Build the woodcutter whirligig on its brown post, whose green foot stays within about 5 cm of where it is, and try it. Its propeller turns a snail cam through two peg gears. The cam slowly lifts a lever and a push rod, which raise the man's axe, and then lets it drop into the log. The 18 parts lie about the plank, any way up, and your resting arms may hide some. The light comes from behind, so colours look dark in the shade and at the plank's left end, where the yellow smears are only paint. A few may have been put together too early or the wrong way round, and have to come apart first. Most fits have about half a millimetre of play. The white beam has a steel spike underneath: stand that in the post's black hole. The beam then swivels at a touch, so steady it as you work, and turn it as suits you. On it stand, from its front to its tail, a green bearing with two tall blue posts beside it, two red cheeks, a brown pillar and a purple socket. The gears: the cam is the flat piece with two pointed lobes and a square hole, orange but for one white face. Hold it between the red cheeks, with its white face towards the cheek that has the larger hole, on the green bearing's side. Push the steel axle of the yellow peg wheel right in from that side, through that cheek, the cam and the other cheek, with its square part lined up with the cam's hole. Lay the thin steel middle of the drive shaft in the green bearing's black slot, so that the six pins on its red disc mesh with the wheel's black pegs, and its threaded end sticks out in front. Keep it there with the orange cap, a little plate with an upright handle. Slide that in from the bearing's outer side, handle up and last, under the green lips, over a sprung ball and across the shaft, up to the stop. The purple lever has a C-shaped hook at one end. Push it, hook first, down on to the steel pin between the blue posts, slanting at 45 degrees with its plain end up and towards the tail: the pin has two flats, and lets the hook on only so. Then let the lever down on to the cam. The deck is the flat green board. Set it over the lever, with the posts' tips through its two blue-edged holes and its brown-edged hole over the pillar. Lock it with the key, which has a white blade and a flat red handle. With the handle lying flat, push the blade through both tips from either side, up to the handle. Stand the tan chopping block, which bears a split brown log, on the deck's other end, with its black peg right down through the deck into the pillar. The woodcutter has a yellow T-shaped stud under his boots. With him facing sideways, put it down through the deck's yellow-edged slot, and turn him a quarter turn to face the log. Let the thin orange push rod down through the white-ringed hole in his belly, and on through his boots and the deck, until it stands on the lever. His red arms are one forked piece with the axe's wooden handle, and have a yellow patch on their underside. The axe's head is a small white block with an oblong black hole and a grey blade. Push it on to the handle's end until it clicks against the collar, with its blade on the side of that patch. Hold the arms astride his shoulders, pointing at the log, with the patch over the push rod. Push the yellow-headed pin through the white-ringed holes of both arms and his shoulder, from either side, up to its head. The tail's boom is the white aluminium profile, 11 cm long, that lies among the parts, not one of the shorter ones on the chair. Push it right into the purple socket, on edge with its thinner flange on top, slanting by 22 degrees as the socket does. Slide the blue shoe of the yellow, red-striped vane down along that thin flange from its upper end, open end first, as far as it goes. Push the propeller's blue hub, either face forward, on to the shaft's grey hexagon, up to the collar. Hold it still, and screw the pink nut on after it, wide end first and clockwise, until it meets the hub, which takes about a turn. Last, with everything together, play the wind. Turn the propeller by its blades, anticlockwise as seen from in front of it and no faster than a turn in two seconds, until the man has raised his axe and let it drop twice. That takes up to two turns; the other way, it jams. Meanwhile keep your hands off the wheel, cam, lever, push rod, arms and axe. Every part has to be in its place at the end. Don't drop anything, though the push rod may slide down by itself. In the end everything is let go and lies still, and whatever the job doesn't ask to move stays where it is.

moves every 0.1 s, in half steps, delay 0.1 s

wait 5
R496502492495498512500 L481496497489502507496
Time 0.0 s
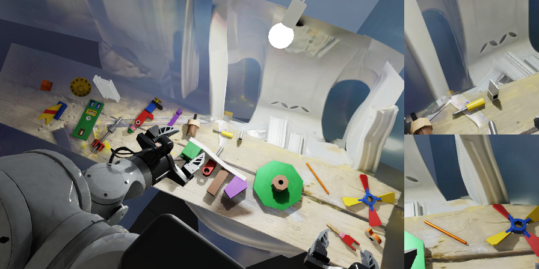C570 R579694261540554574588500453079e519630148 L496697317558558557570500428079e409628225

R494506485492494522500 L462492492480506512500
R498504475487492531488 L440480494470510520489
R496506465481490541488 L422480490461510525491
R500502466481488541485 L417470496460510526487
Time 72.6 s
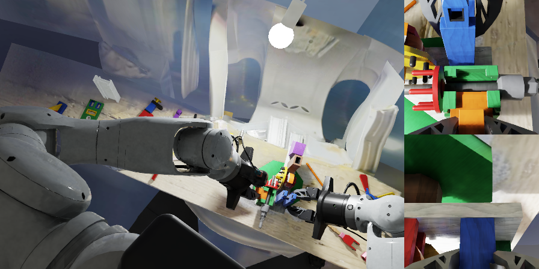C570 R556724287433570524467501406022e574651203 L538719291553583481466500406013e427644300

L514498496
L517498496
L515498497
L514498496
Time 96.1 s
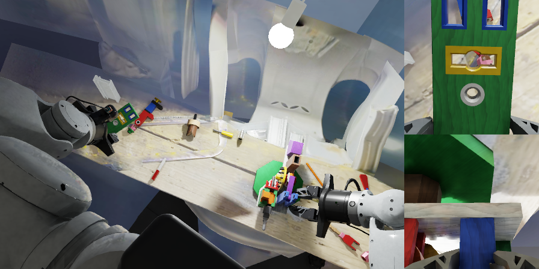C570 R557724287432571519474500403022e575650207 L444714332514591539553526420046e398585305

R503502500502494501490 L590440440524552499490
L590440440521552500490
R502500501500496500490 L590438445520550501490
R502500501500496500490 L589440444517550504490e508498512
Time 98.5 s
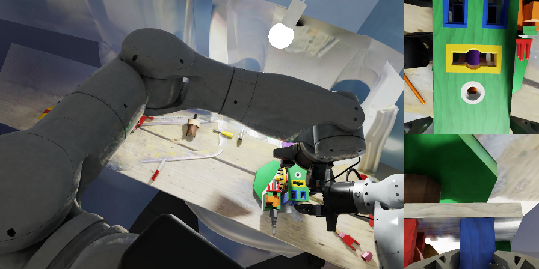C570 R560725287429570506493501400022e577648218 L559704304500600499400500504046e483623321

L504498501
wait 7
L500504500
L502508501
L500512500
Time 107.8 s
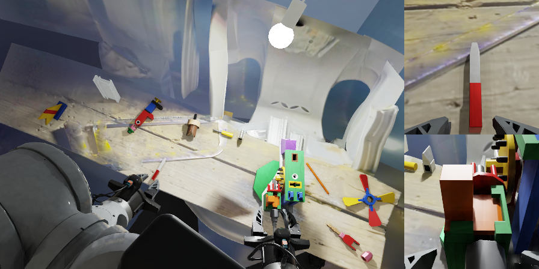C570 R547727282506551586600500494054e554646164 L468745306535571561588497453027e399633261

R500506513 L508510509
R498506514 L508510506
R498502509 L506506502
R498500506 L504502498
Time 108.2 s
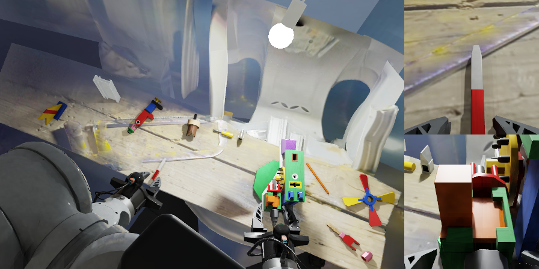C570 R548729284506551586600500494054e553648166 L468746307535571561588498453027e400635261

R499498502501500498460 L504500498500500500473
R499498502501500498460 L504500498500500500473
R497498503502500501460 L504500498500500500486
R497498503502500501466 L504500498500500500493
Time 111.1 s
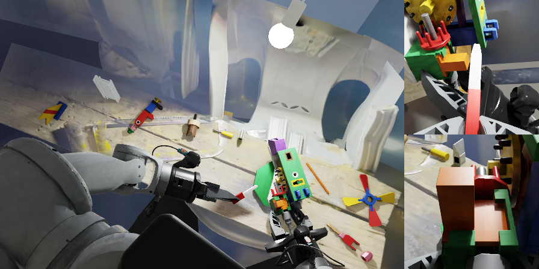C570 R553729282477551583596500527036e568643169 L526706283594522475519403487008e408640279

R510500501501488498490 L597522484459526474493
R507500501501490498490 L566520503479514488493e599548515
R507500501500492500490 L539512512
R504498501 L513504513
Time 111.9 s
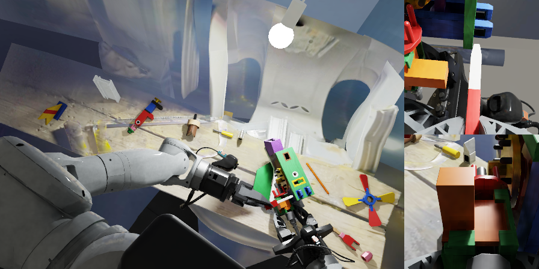C570 R555729282470551581594500535036e571643171 L543709280591501459504400508008e431654282

hold
L503500503
L506500502
L510500503
L512500505
L513500506
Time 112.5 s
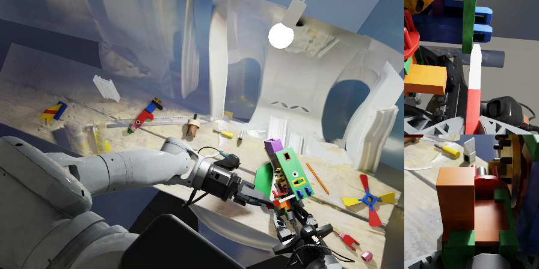C570 R555729282470551581594500535036e571643171 L545708281591501459504400508008e432655282

L513500506
L512500505
L510500503
L512502505
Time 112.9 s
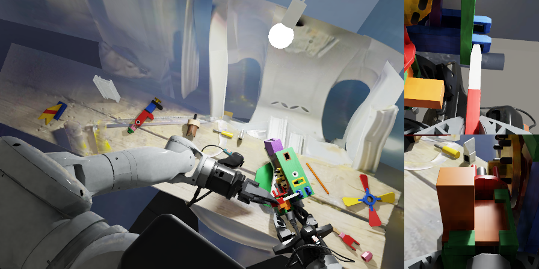C570 R555729282470551581594500535036e571643171 L547708282591501459504400508008e434655283

L510502506
L510502506
L512502507
L512502507
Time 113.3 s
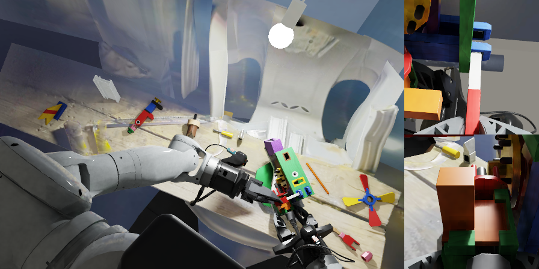C570 R555729282470551581594500535036e571643171 L549708282591501459504400508008e436656283

L510502506
L510502506
L510502506
L510502506
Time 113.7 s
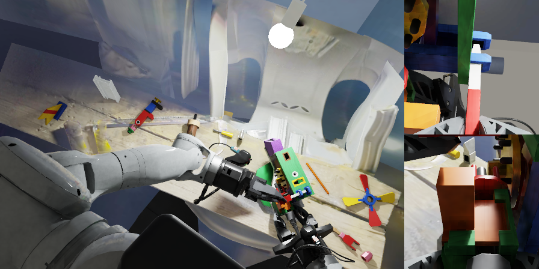C570 R555729282470551581594500535036e571643171 L552708283591501459504400508008e438656284

L513502506e508498515
L512502505e508498515
L510502506
L514502509
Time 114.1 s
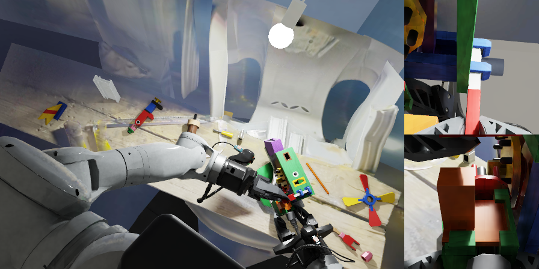C570 R555729282470551581594500535036e571643171 L554708284591500459504400508008e440656286

L514502509
L515502507
L515502507
L515502507
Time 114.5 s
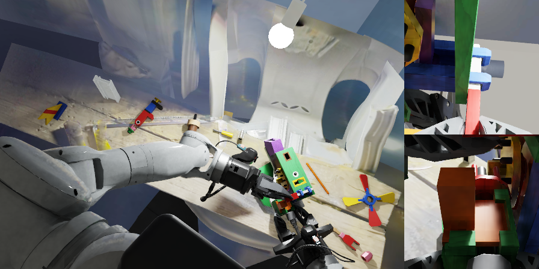C570 R555729282470551581594500535036e571643171 L556708285591500459504400508008e442657286

L510502506
L505502504
L500500500
L500500500500500500493
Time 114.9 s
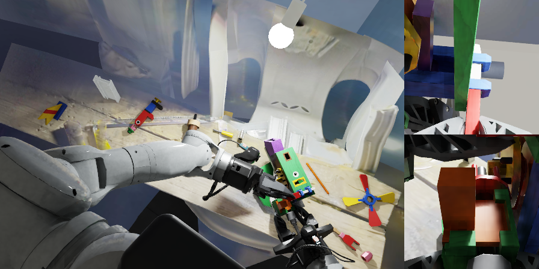C570 R555729282470551581594500535036e571643171 L557708285591500459504400508008e443657286

hold
hold
hold
hold
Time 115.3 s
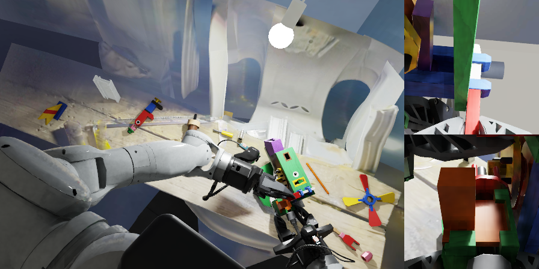C570 R555729282470551581594500535036e571643171 L557708285591500459504400508008e443657286

L500500500500500500514
L500500500500500500506
hold
hold
hold
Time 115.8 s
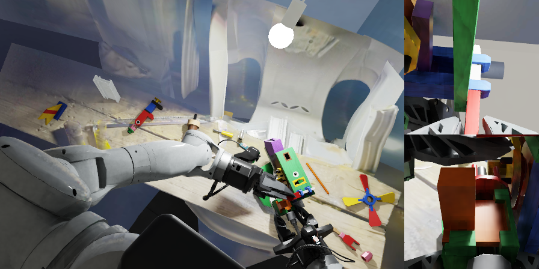C570 R555729282470551581594500535036e571643171 L557708285591500459504400508014e443657287

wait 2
L486500507
L470500514
L444504526505498504500
L431506533506496508500
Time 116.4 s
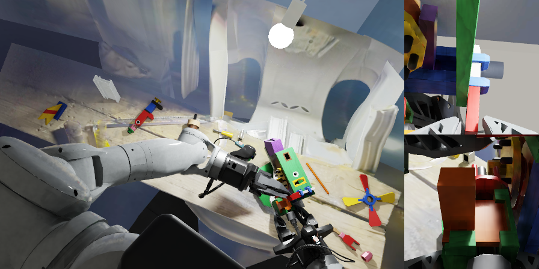C570 R555729282470551581594500535036e571643171 L553709287591501459505400508014e439655287

L417516546519488524507
L412526552533480538507
L409522552539478541512
L413520547538478542508
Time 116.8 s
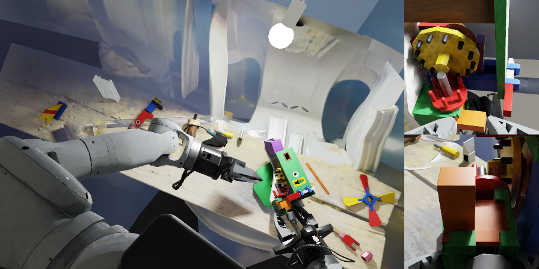C570 R555729282470551581594500535036e571643171 L536714297592527471526404492021e422648286

L413522547539478543511
L415522546539478543508
L415522546539478543512
L415522546538478545508e462468471
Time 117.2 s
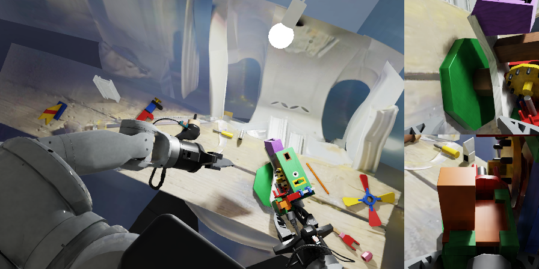C570 R555729282470551581594500535036e571643171 L518721309580560500558423473034e406637283

L417524546538478545509e476482467
L420524548538478542506
L432530547539478541508
L442534548541478542505
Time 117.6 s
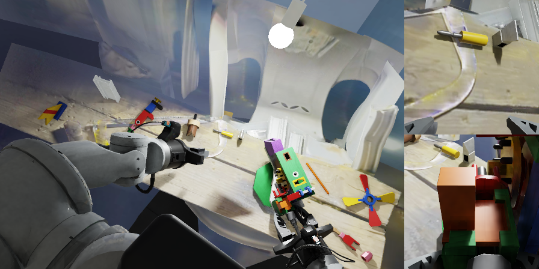C570 R555729282470551581594500535036e571643171 L500727321553578533584457467045e402635278

L470542545539476541507
L490548552540476539505
L508542538531482529500
L510534529523488519500e568550478
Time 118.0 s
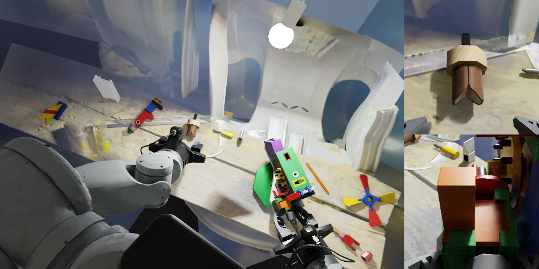C570 R555729282470551581594500535036e571643171 L493736331522575562597492475053e412646272

L504518517512494510500
L500508503
hold
hold
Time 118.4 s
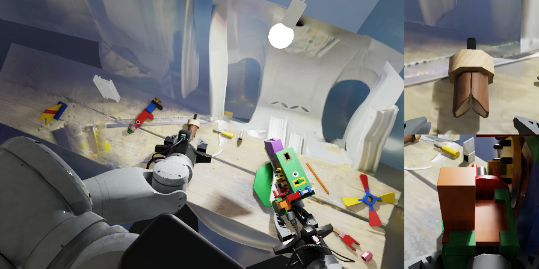C570 R555729282470551581594500535036e571643171 L494739334514572568598500479053e420651270

hold
L505502522
L508504540
L509502539
L507504529
L505508522498502499500
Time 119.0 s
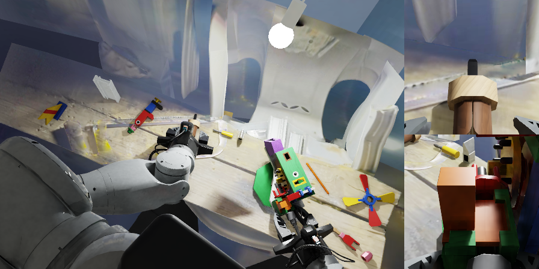C570 R555729282470551581594500535036e571643171 L495739340514571569598501479053e422652272

L504508524
L502508520
L501508514
L502510510
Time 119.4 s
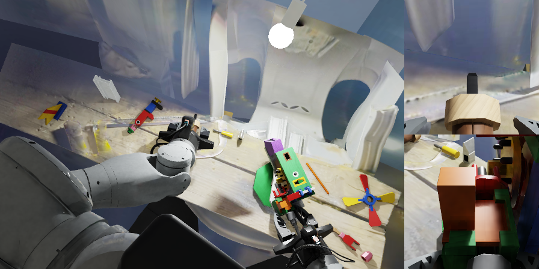C570 R555729282470551581594500535036e571643171 L496741344515571568598500478053e423653274

L504510508
L504510508
L502510507
L502506504
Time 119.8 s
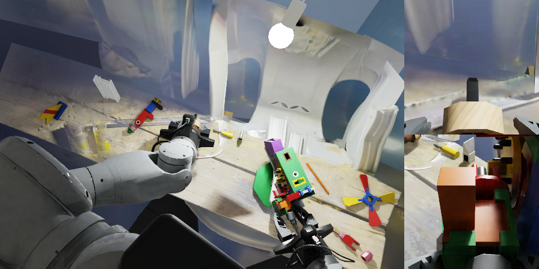C570 R555729282470551581594500535036e571643171 L496743346515572568598501478053e425653275

hold
L501500498498500499460
L501502498498500499460
L501500498500500500460
